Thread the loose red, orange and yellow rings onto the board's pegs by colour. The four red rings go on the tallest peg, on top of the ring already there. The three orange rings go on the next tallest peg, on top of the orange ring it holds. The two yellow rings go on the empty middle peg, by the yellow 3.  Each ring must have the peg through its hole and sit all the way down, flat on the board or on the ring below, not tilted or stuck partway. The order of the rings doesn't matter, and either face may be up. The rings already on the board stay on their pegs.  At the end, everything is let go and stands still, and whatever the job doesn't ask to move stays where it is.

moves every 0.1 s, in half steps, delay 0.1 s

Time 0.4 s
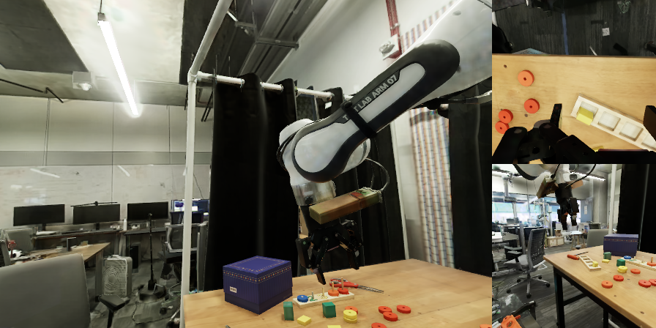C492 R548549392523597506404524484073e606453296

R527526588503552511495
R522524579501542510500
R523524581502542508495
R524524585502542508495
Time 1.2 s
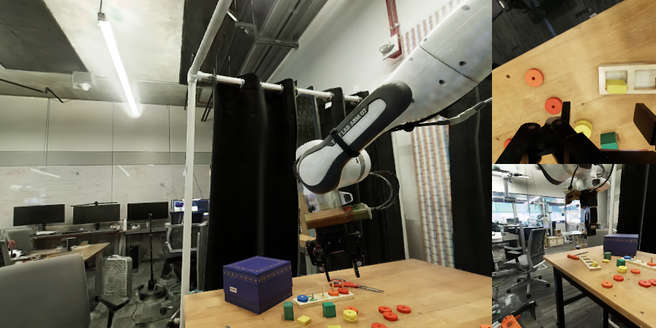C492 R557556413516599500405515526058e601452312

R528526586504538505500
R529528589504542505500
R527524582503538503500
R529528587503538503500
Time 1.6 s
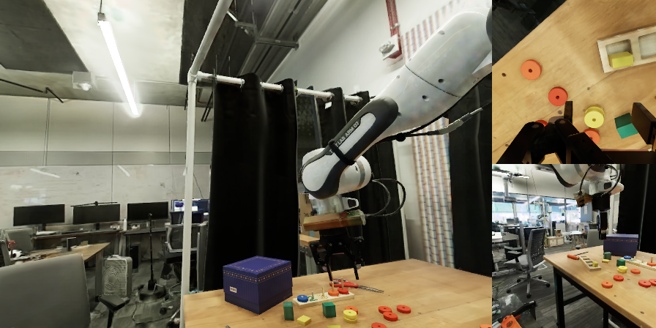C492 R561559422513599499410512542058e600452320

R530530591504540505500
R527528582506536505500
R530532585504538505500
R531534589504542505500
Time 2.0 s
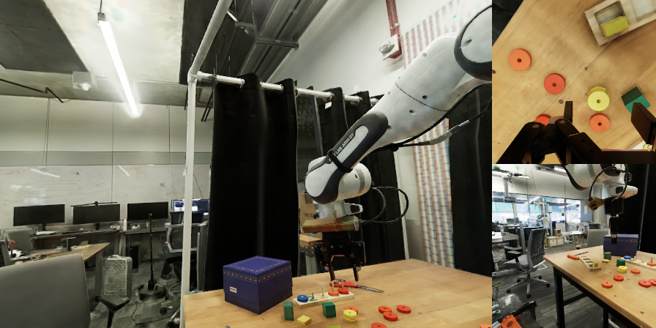C492 R566564434509600498420508559058e600454330

R529530581503538503500
R529536581503538503500
R526538578503536503500
R524536572503534503500
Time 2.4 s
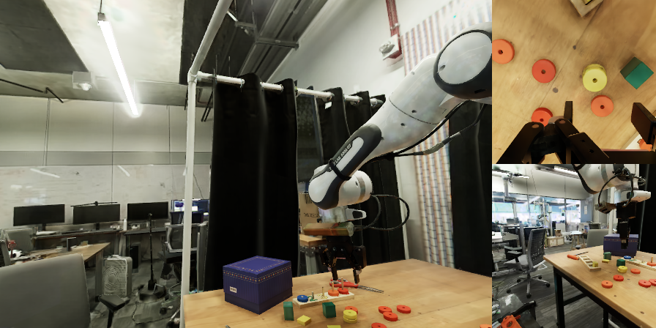C492 R570569444506600497432506573058e601457339

R518528559503526503500
R515526550503526503500
R511522543503528503500
R509520537503528503500
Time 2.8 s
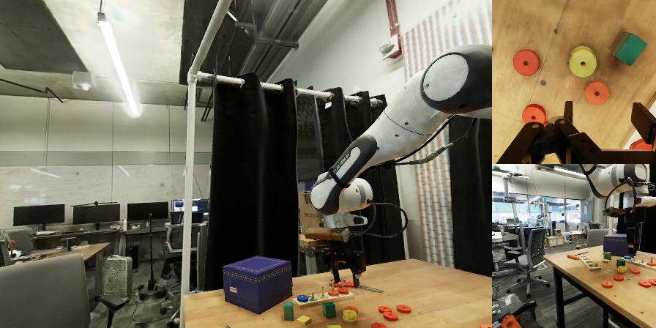C492 R573573451504600498442504582058e601460346

R507518531503524503500
R506518527503522503500
R504512522501516504500
R503514518502522506500
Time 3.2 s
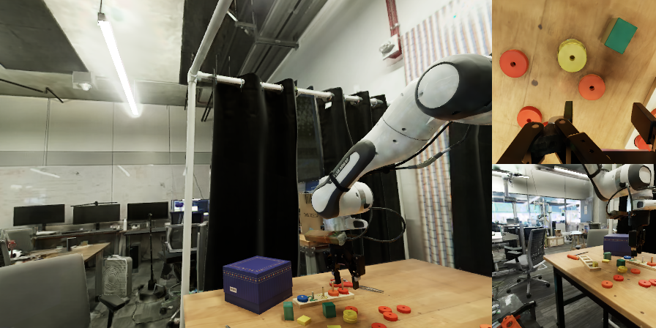C492 R574576454504600498450503587058e601461349

R503514516502528508500
R503518516504534507500
R502516512502528508500
R500512508502520506500
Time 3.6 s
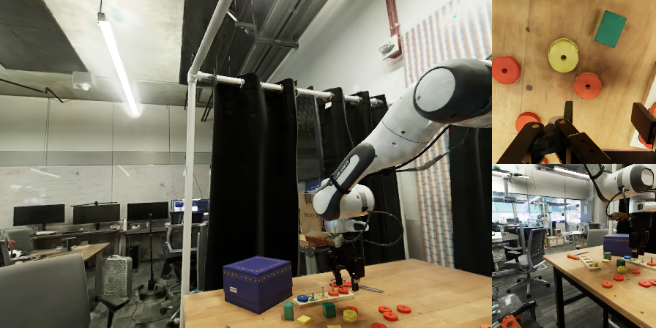C492 R575577455502600499461501592058e601462350

R499508504501512504500
R499504502501508504500
R499502502501506504500
R499502502501506504500
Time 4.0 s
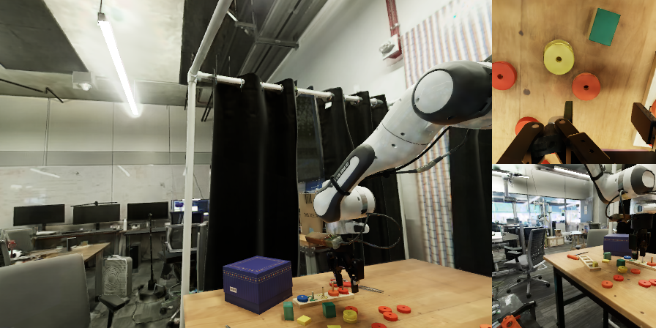C492 R575578456501600499464501593058e601462350

R499502502501506504500
R501506498501504504500
R501508491501504504500
R504512486501504504500
R505514482501504504500
R506512479502504506500
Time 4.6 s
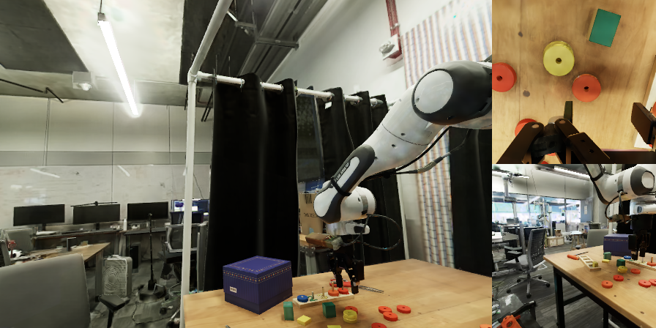C492 R575579455501600500464501593058e601462350

R507508481502504506500
R507508483
R507508483
R505508484
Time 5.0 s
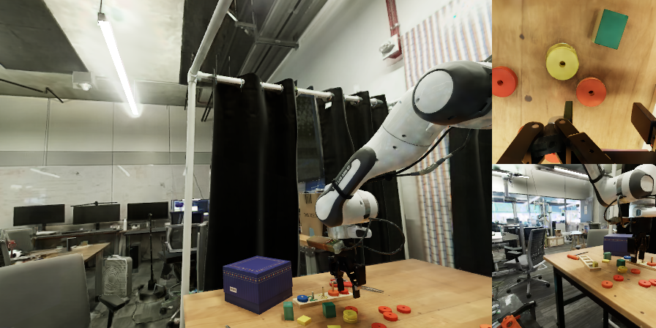C492 R575582454500600500465500594058e601462350

R505510484
R505512488
R505512490
R504514493
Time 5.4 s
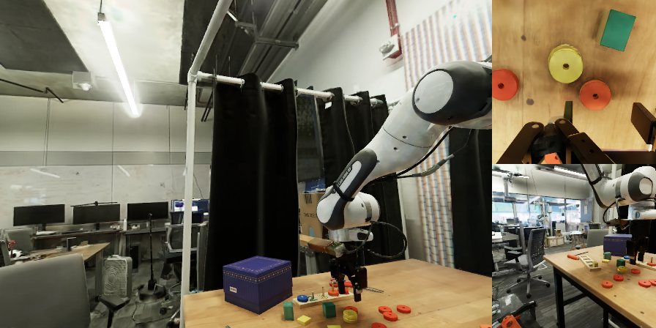C492 R575584453500600500465500594058e601462351

R504518493
R503518495
R503520497
R503522497
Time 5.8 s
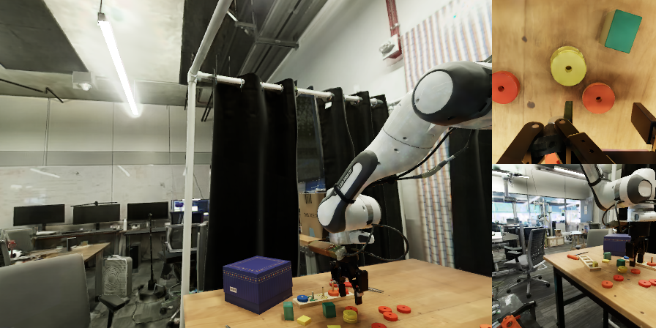C492 R575585452499600500465500594058e601462351

R504522499
R504522499
R504524499
R504522499
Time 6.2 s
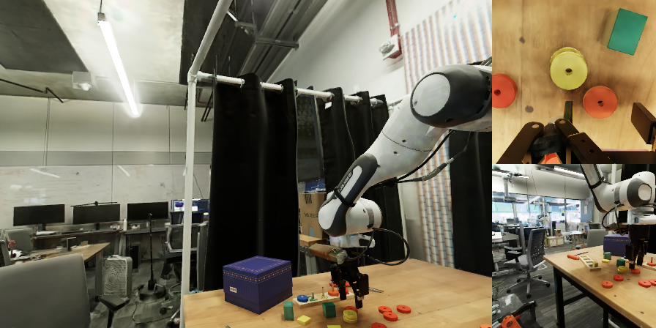C492 R575588452499600500465500594058e601463352

R504522499
R504522499
R504518499
R504518499
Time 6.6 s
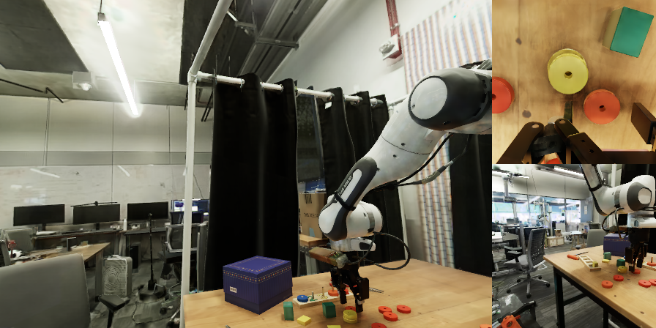C492 R575591452499600500465500594058e601464353

R504518499
R504520499
R504522499
R504522499
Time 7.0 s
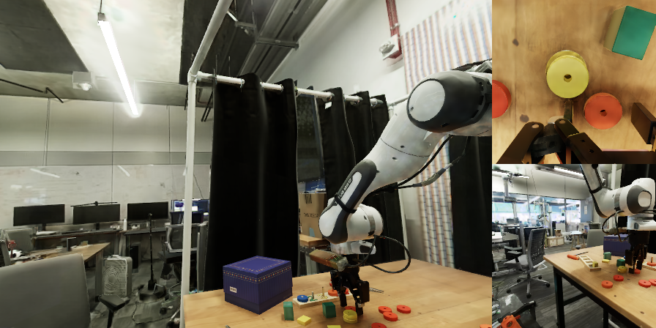C492 R575593452498600500465500594058e601465354

R506522498
R500500500
hold
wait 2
R500500500500500500460
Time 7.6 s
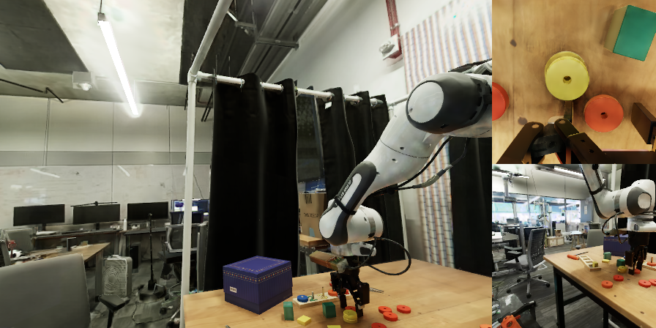C492 R575594453498600500465500594058e601465355

R500500500500500500460
R500500500500500500460
R501504498500500500460
R501506496498500501462
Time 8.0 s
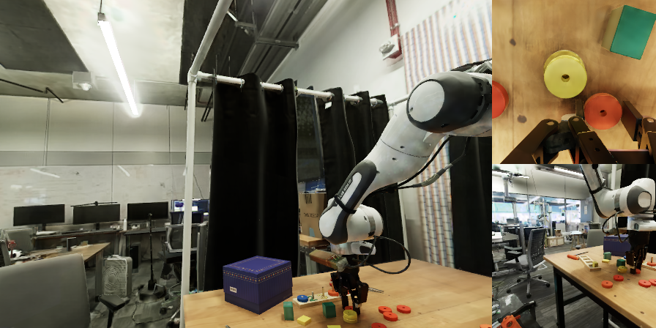C492 R575593453498600500465499594037e601465354

R501506496498500501464
R501506496498500501464
R501506496498500501464
R501506496
R501506496
R501506496
R501506496
R501506496
R501506496
R501506496
R501506496
R501506496
R501506496
R501506496
R501506496
R501486496
R501466496
R501436498498502501490
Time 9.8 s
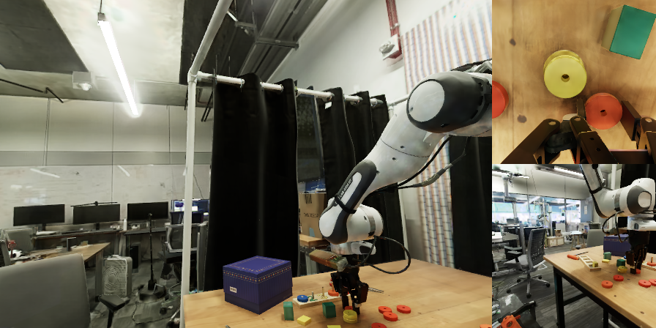C492 R575593453498600500466499594036e601464354

R500404500499504498490
R501366525
R501342546502506499490
R502368568502508499490
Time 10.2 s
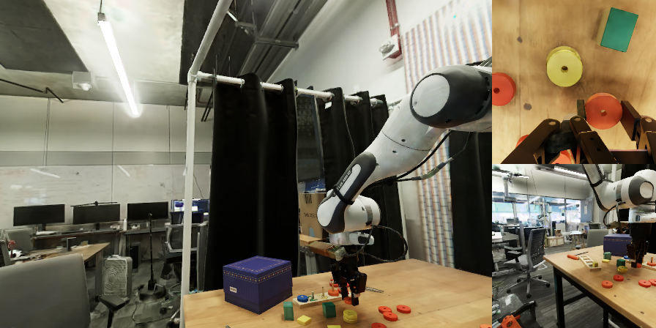C492 R575581455499600499467500594036e601463352

R503406585502508499490
R504444589499508498490
R502472581498506499490
R501488577498506499490
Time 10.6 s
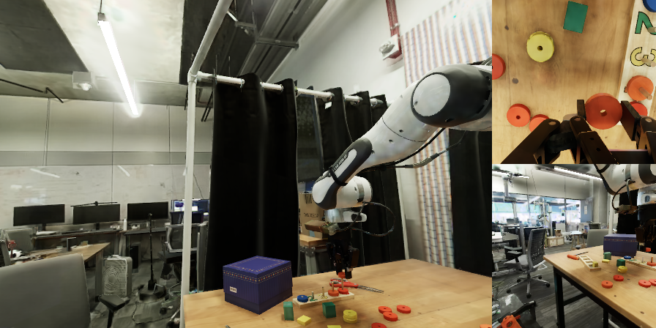C492 R576569465498600500469499595036e601464354

R499492571499506498490
R500490563499506498490
R502486554501506498490
R502482548501506496490
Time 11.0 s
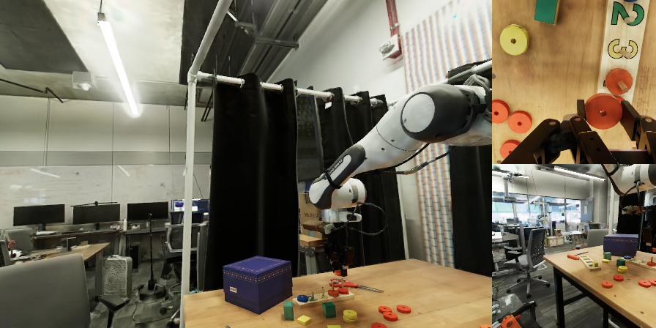C492 R576571473498600499470500595036e601469360

R503480537501506496490
R502484533501506496490
R503486530501506496490
R504490528501506496490
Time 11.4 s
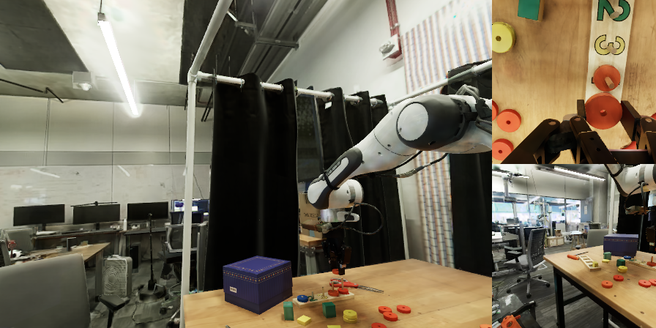C492 R575571476497600499472500596036e601471364

R504492528501506496490
R505490524501506496490
R503486518501504496490
R504482513503504495490
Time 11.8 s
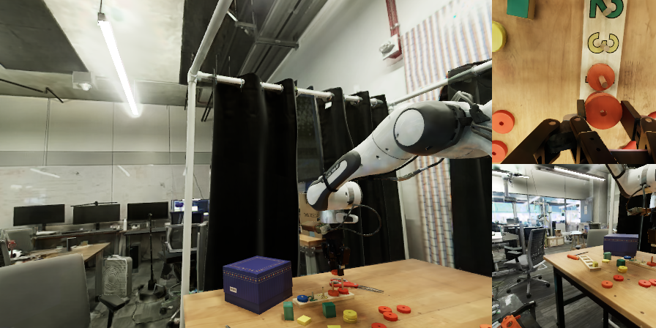C492 R575572479497600499473500596036e600473365

R503480511503504495490
R505478509503504495490
R505478509503504495490
R507480508502504493490
R507480508502504493490
R507480508501504496490
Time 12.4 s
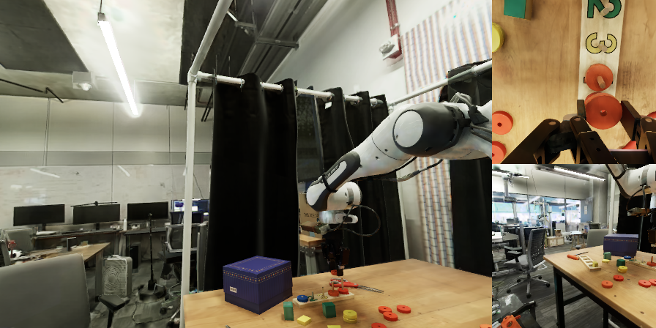C492 R575572479497600499473500596036e600473366

R507480508501502496490
R507480508501502496490
R507480508503502495490
R507480508503502495490
R507480508503502495490
R507480508503502495490
R507480508503502495490
R507482508501502496490
R506486505
R502492501
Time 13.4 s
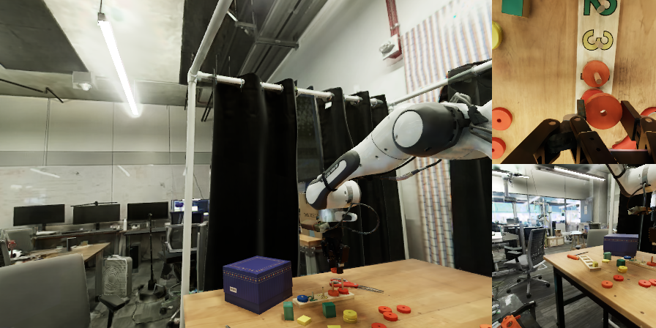C492 R576570480498600500474500596036e600473366

hold
hold
hold
R491506497
R480510496
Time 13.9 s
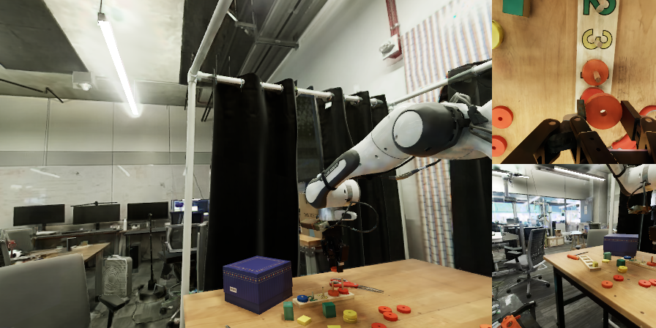C492 R576570480499600500474500597036e600474366

R474520496
R475528495
R480532498
R490532501
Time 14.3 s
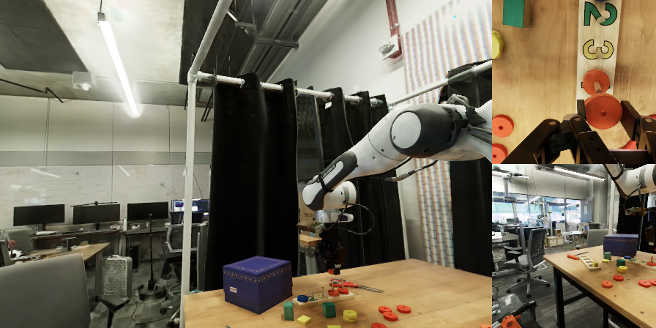C492 R572572478499600498474502597036e599474366

R495530504
R499526504
R499526504
R499520504
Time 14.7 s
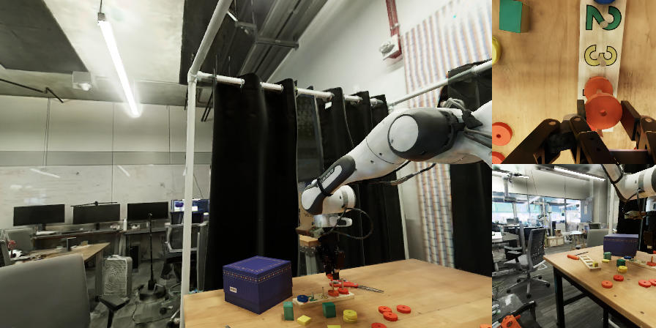C492 R571576478500600497474502597036e598475368

R501518504
R501518502
R501514502
R501512502
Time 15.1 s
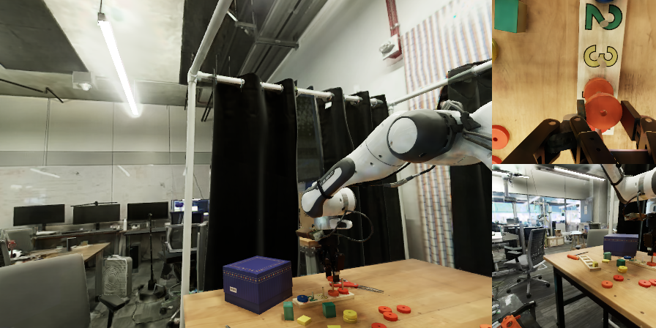C492 R571578479500600497474502597036e598476368

R501508502
R501506502
R501506502
R500506500
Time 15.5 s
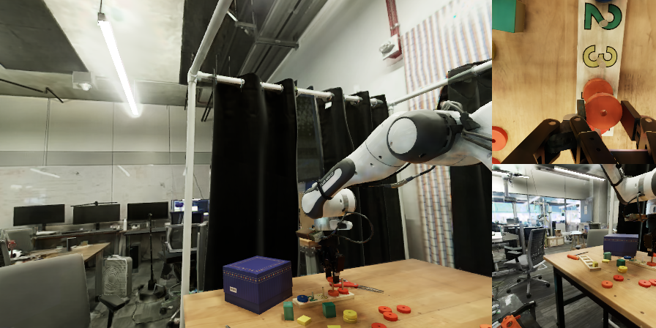C492 R571578479499600499474501597036e598476368

hold
hold
R501498496
R501498496
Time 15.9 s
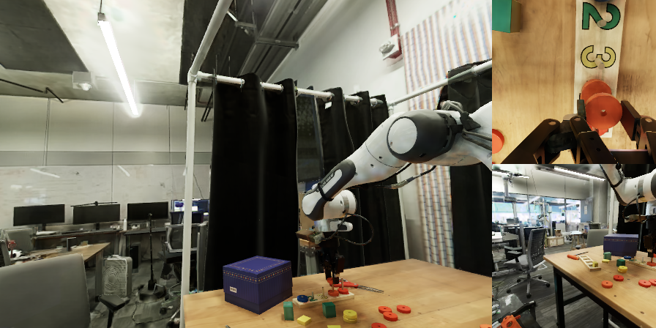C492 R571579479499600499474500597036e598476368

R501498496
R501498496
R501498496
R501498496
R501498496
R501498496
R501498498
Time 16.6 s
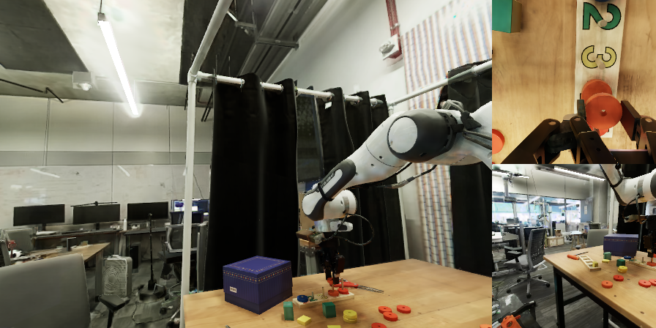C492 R571579479499600500474500597036e598476368

hold
R500494500
R501494502
R501494502
R501494502
R501494502
R500494500
R500496500
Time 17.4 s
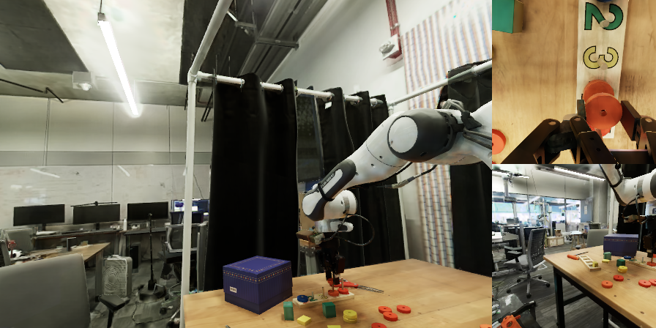C492 R571579479499600500474500597036e598476368

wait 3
R500504500
R501510502
R499514504
R500520506
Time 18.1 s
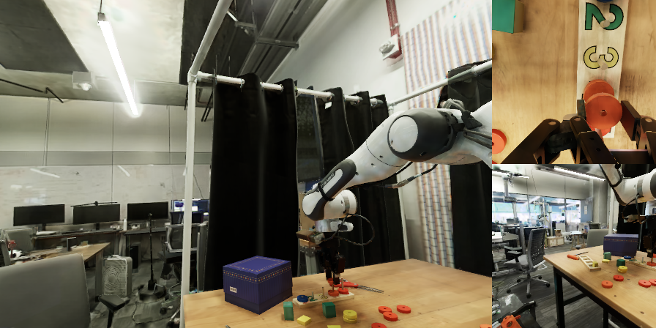C492 R571579479499600499474500597036e598476368

R498520507
R499524509
R499526511
R499524511
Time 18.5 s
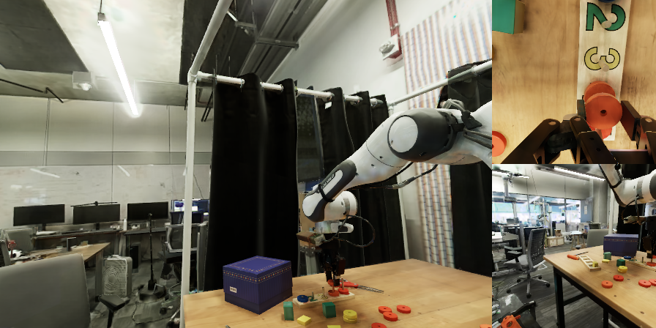C492 R571581478499600499474500597036e598476368

R499526511
R499528511
R499524511
R499526511
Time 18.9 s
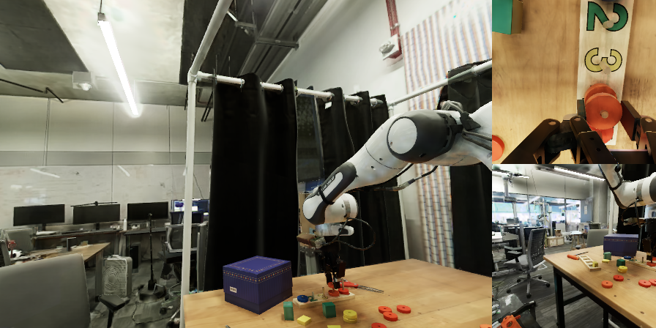C492 R571583478499600499474501597036e598476368

R499526511
R500524513
R500526513
R500528513
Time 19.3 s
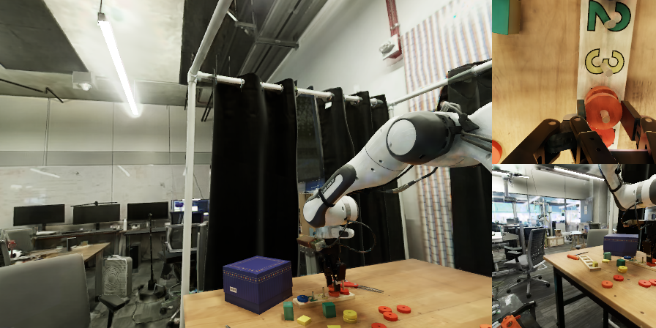C492 R571585478499600499474501597036e598477369

R499524511
R499520511
R499516511
R499512511
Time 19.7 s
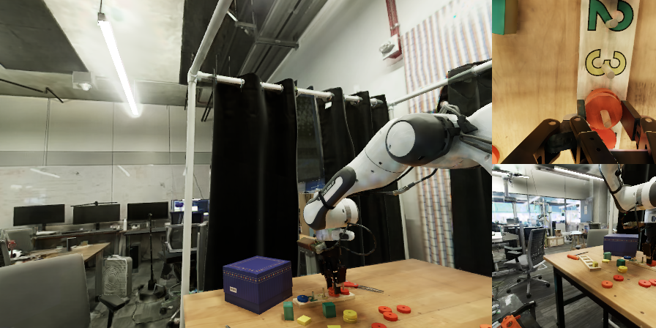C492 R571587478499600499474501597036e598477370

R499512511
R499512511
R499512511
R499512511
R499512511
R499512511
R499512511
R499506511501500498517
R499498509501500498517
R498482507499500498517
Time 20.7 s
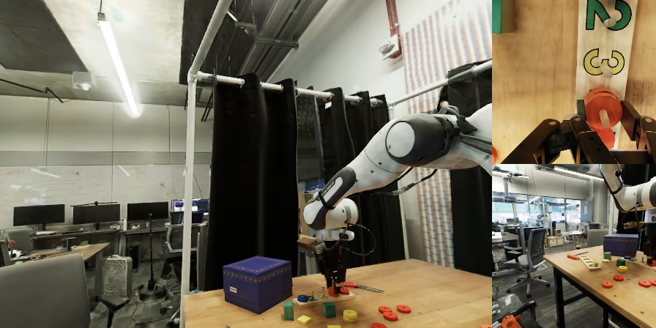C492 R572587479500600500474500597042e598478370

R497464503500500500511
R496428499
R497400490
R497398457
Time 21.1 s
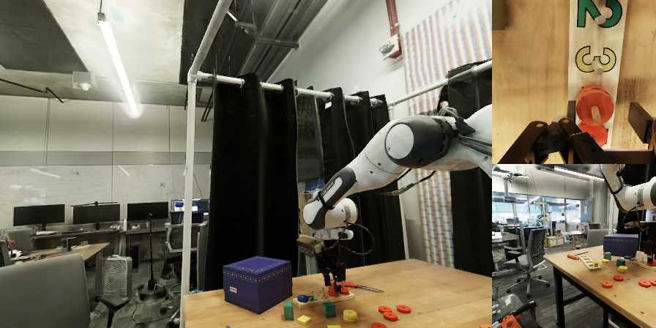C492 R571585481500600501474499597053e598478370

R496406424
R493420395
R493444402494500500500
R493460389494500502500
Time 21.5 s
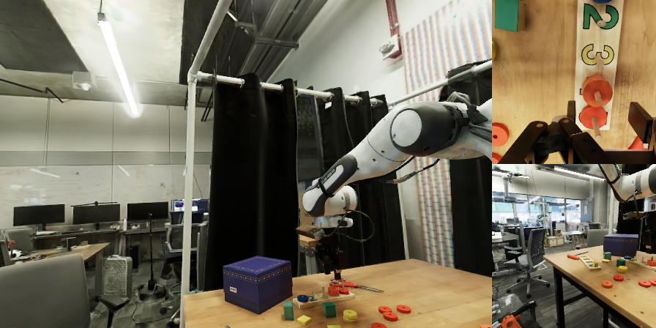C492 R571574476501600502474498597053e598472363

R495472380
R494480370
R493480387
R490488386
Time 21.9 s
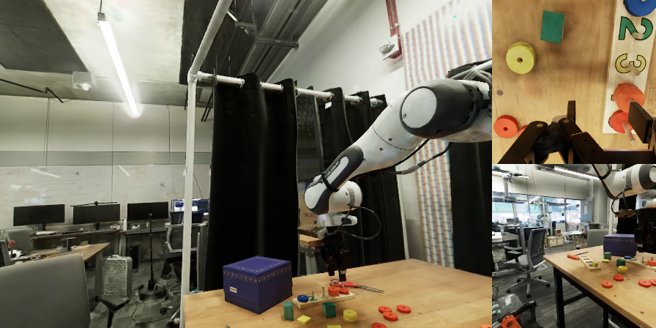C492 R571573465502600500474500596053e599466356

R490496386
R490504384
R491502396
R492508412
